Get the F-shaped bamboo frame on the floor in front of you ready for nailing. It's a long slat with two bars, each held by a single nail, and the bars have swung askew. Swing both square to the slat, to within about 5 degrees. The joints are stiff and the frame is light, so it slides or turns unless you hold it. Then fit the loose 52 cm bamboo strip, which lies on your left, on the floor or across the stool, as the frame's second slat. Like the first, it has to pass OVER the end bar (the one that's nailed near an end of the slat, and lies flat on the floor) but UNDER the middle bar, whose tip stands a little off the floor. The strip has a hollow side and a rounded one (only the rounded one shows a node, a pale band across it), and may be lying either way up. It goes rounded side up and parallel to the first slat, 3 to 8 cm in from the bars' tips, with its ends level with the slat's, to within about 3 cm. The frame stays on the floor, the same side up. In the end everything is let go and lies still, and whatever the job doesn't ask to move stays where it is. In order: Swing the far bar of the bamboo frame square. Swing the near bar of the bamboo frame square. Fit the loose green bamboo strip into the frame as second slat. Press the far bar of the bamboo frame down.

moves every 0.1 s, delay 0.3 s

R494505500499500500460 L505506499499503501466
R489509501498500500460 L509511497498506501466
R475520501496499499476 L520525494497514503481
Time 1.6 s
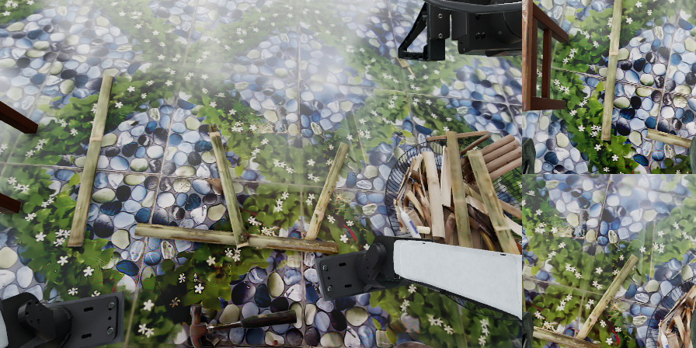C567 R567559330490587548598501519098 L402559302491588547598500518098

R466528502494500498500 L529532493497520505500
R453539503492501498500 L539542491496528507500
R448544505491503497500 L543547491496533508500
R445549508490504497500 L545553492496536508500
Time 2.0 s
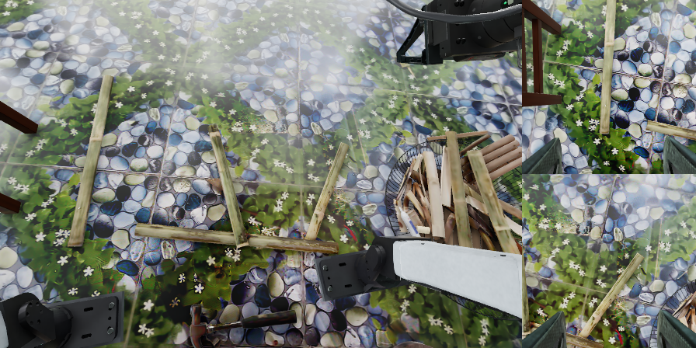C567 R561563330489589544597501523057 L406566300495590542599500511065

R444551510490505496500 L546555493496537509500
R445551510491506496500 L546555494496538509500
R444551509492506497500 L547554495497538508500
R447554508492505497500 L546555495497537508500
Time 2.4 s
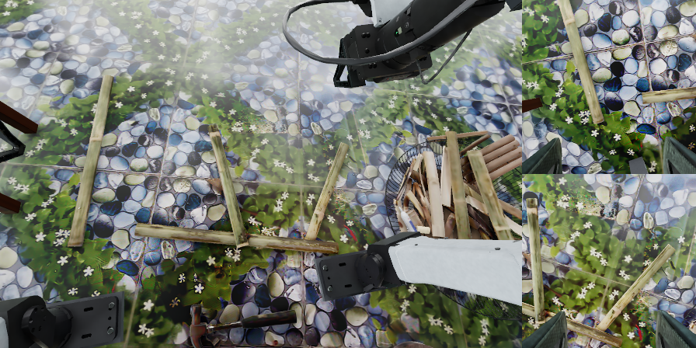C567 R542578330489594532596501529056 L421584294504594533597504476065

R449556508492505497500 L547556495497536507500
R453562507492504497500 L547558496496536507500
R456565506492503497500 L548559496495536506500
R457566506493503497500 L549559496496536506500
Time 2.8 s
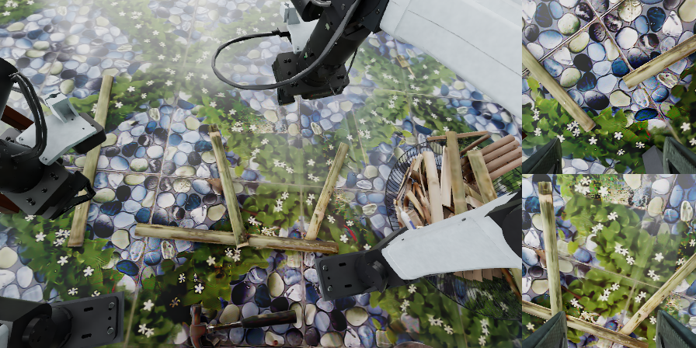C567 R524593331492597523596501530056 L435601289508597522581506442065

R457567506492502498500 L550559496496536505500
R455567506492501499500 L551559495496536504500
R453564507492501500500 L551560495495536504500
R457556506493501500500 L547554495496533503500
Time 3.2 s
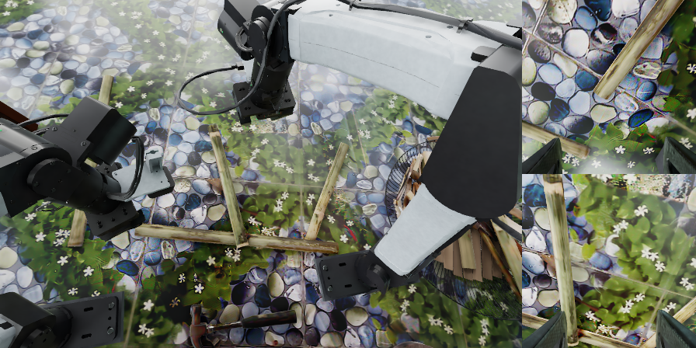C567 R508617333498599512596499529056 L453624283506600506547503412065

R461550504494501500500 L543547496496529502500
R472536501495501500500 L536530502499522499500
R481525500496501500500 L530520504500517498500
R490512498497501499500 L518510503500510498500
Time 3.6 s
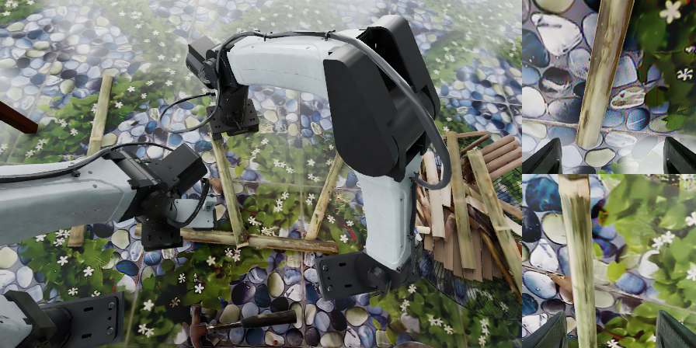C567 R496637335500600504595499530056 L465643279499600496515496401065

R495505498 L509504500499506499500
R499503497 L504501499499503499500
R501504496497501498500 L502500498
R502504495497501498500 L502500498
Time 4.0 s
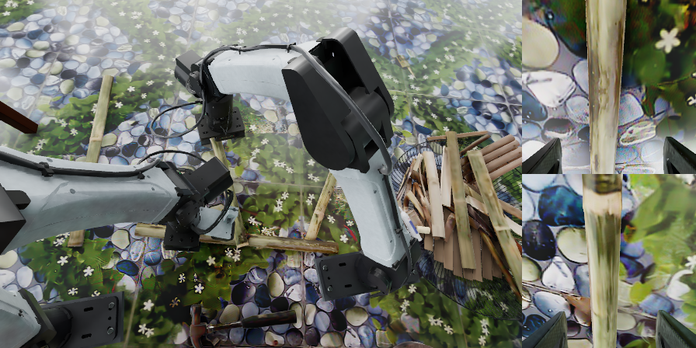C567 R489647336499600501595501530056 L474651280498600495496495400065

R502504495497500498500 L501500497
R503503495497500498500 L501500497
R502501496 L501500497
R501500498 L500500497
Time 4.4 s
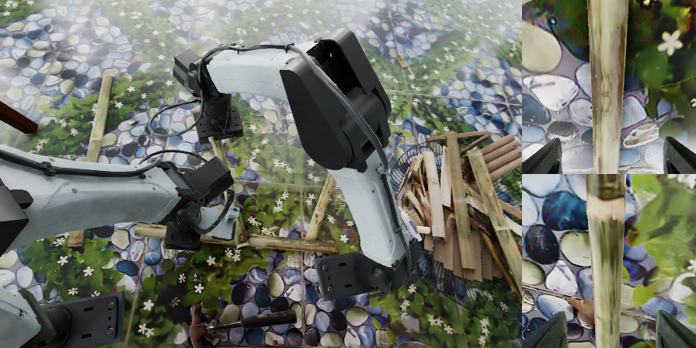C567 R488647336499600501596501529056 L475652280499600496494496400065

L500501496
L499501497
L499501498
hold
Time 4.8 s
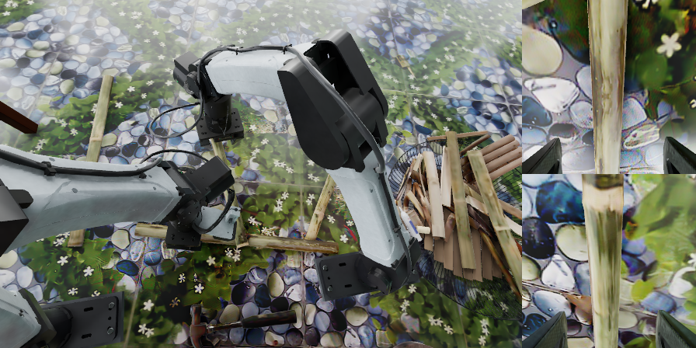C567 R489648335501600499596500529056 L475651280499600496494495400065

hold
hold
R499506502 L499505500
R498513504 L499511500
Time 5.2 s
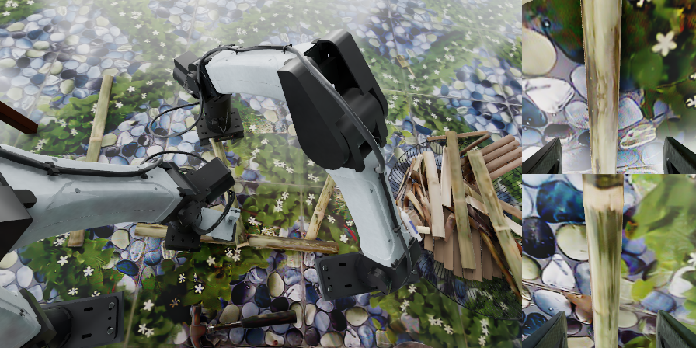C567 R488648335501600498596500529056 L475652279499600494493494400065

R497525506501501500500 L497524501
R495535508 L496535501
R495536508 L496537501
R495533507502501502500 L497534502
R495523507503500503500 L501524505502500498500
R495517507503500503500 L502517506503500497500
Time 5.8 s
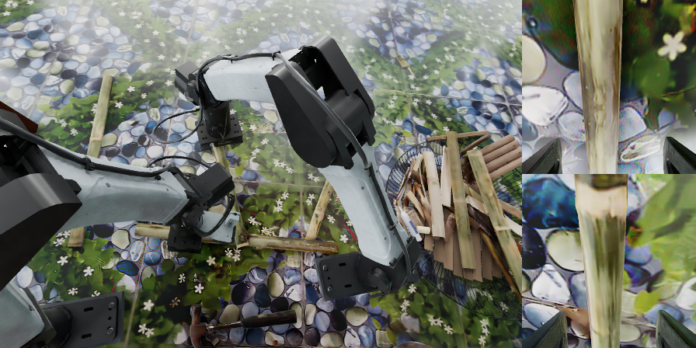C567 R489656335502600497596499529056 L474659279497600493493492401065

R497512506503500502500 L501513505502500498500
R499511503 L500511504
R501508502 L498509502
R501505501 L498507502
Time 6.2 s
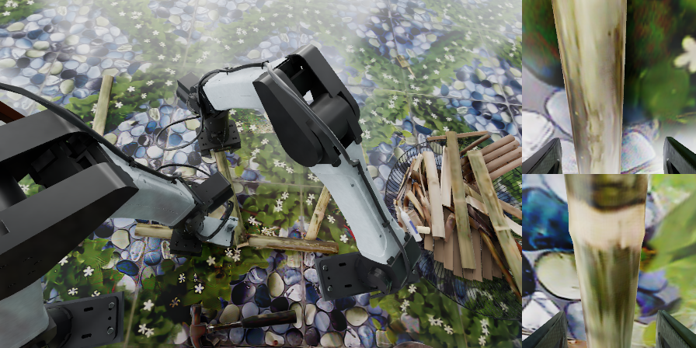C567 R487663336501600498596500529056 L474667278497600493492492401065

R501504501 L498504502
R502504500 L498503502
R502504500 L497503501
R502504500 L497502501
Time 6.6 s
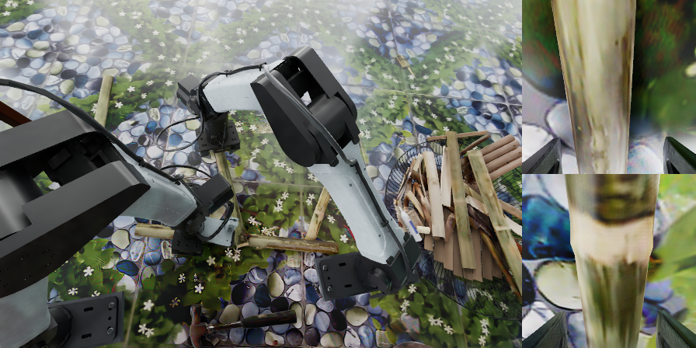C567 R487665337500600499596500529056 L475669279498600493492493401065

R503504499 L496502500
R504504499 L496502499
R503503499 L496502499
L496502499
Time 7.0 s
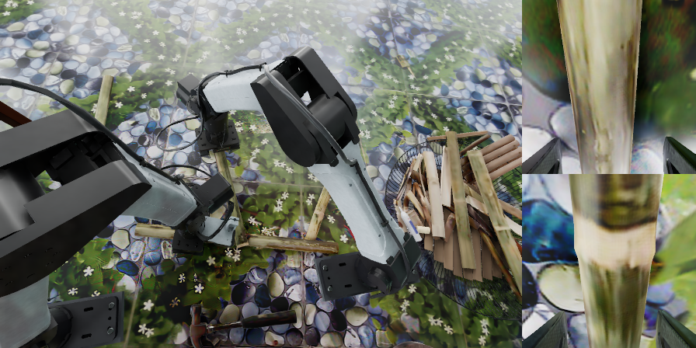C567 R486665337500600499596500529056 L475669279498600494492494401065

L496502499
L496502499
L496502499
L496502499
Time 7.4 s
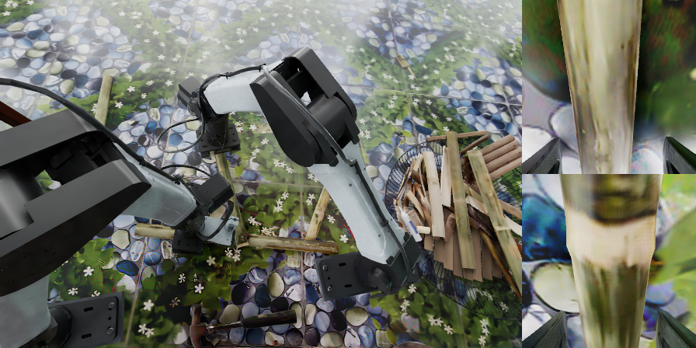C567 R487666337500600499596500529056 L475669279499600494492493401064

L496502499
L496500499
L496499499
R500499500500500500460 L496499499500499500460
R500499500500500500460 L496499499501499500460
R501500500500500500463 L497499499500499500460
R500499501500500500472 L498498498500499500469
R500499501500500500472 L498498498500499501470
R500499500500500500472 L498498498500500501470
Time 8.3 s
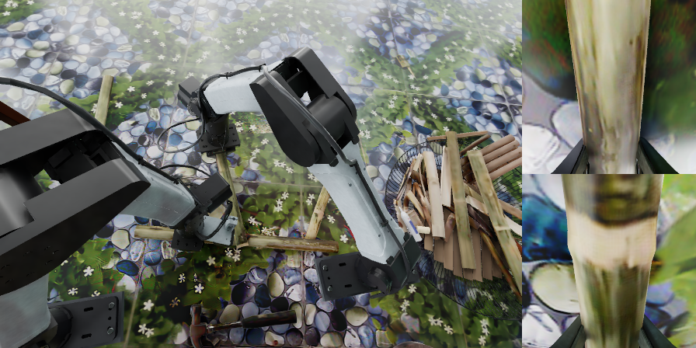C567 R487666337500600499596500529029 L475669280499600494492494400031

R503498501500501500490 L498498498
R506497502501503500490 L498498498
R513494503502506500490 L498498498501500500490
R519491504504509500490 L498498499502500500490
R527488507505513500490 L499498501503500501490
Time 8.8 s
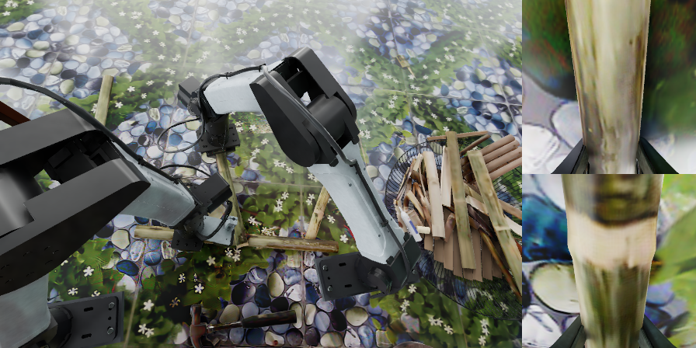C567 R487666337500600499596500529029 L475669280499600494492494400031

R532485510507514500490 L500498503504499501490
R524485510506510499490 L501498505504499501490
R522484510507510499490 L500498505505498500490
R521484511507509499490 L500499506505498500490
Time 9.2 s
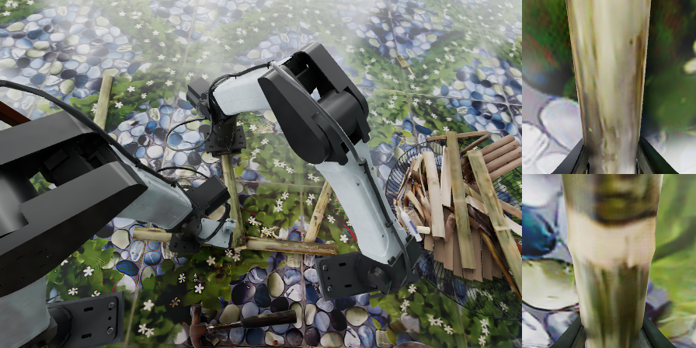C567 R492666336499600500598501519029 L474669278500600494492494401031

R524484510506510498490 L501498507505499500490
R520485511506507498490 L503498508505498500490
R518486509505506498490 L502499507504499500490
R517488507505506497490 L502499506504500500490
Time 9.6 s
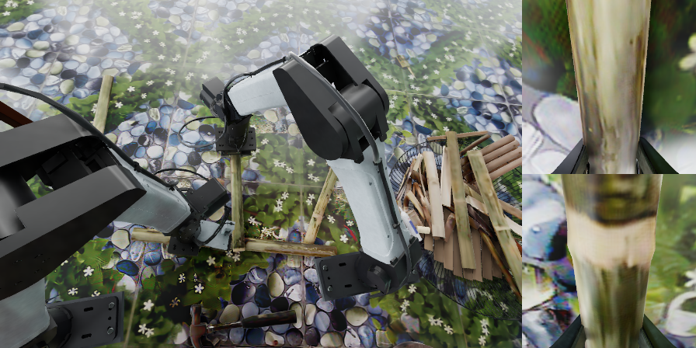C567 R499665337498600501600502508029 L473669278499600496492496400031

R517488506504506497490 L502499505504500500490
R517489506504506497490 L502499505504500500490
R516489506504505497490 L502499504504500500490
R517490506503506497490 L501499503503500500490
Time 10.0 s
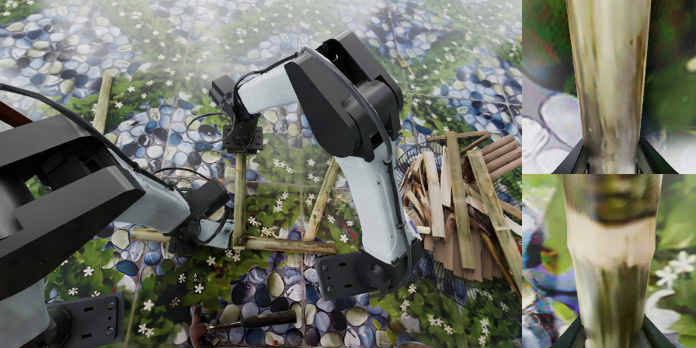C567 R502664338498600503600502502029 L473669278499600497493497400031

R518491505503506497490 L501499503
R516491505503505497490 L502499503
R514491504503504497490 L502499503
R511492504503502497490 L502499502
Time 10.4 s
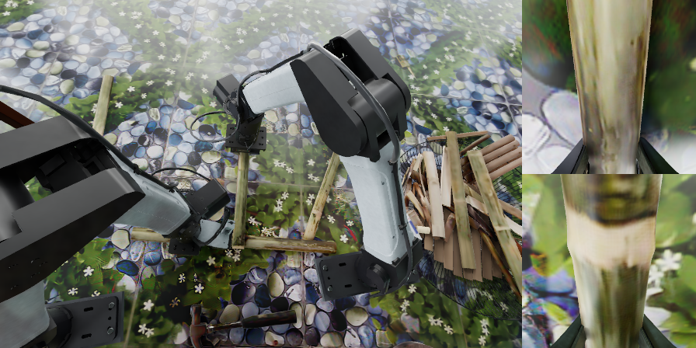C567 R504663338497600504600503498029 L473669278498600499494499400031

R510492504502502496490 L502500502
R510492504502502496490 L502500502
R510492504502502496490 L503500502
R510493503502502497490 L502500501
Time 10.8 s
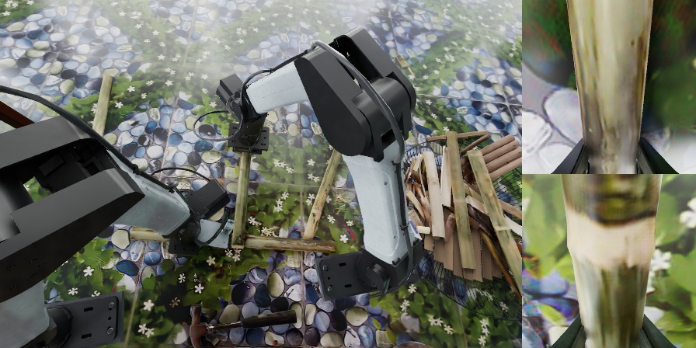C567 R506663338497600504600503496029 L473669279498600499494499400031

R509495502502501497490 L501500500
R507498501
R504500500 L499501497
R503501499 L499501496
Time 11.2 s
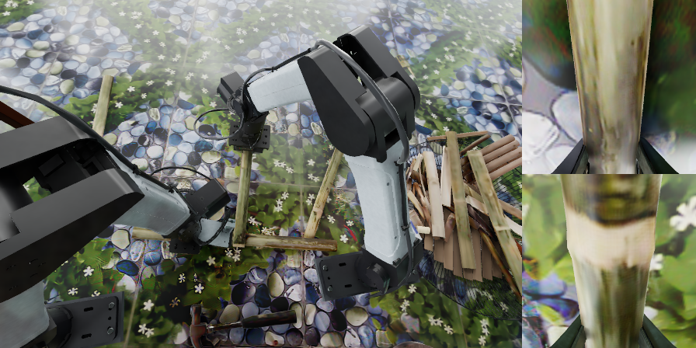C567 R507661339498600506600502495029 L474669280499600501494501400031

R503501499 L499501496
R503501499 L499501497
R503501499 L499501497
R502501500 L499501497
R502501500 L500501498
R502501500 L500501498
R502501500 L500501498
R502501500
R502501500
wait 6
R501500501500500499524
R501500501500500499524
R500500501500500500521
R487501498498500507500
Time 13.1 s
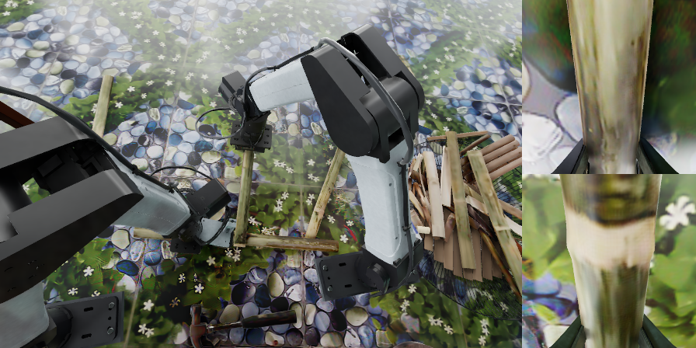C567 R508661339499600506600501494029 L474669280499600502494501400031

R482501497497500510500
R482501497497500510500
R483492496497500509500
R486482496497500508500
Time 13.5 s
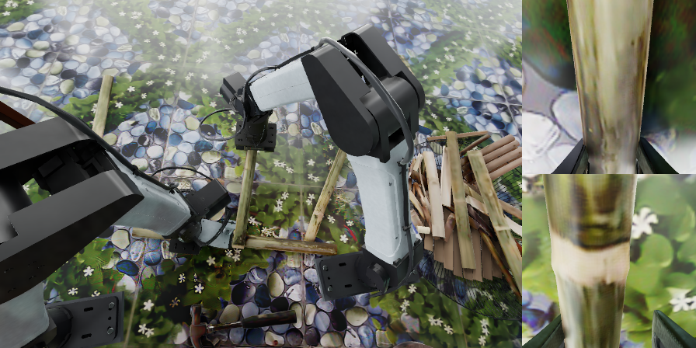C567 R513660340509599509599492494051 L473669280498600501492501400031

R500470496497502507500
R513458497498504507500
R537460497499507507500
R557471496499510506500
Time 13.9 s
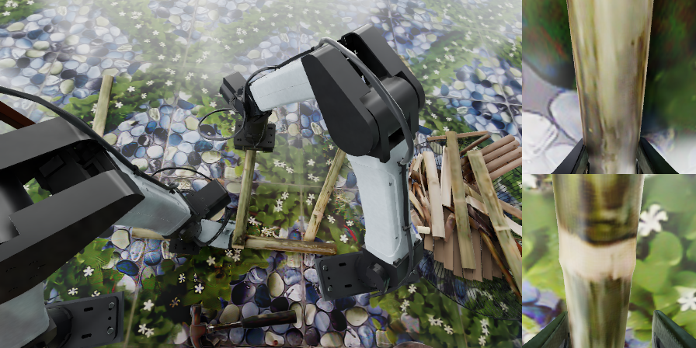C567 R512660339506599508600494494051 L473669279498600501492501400031

R570487494498511505500
R572495495499511506500
R568496499501510507500
R566494503504509508500
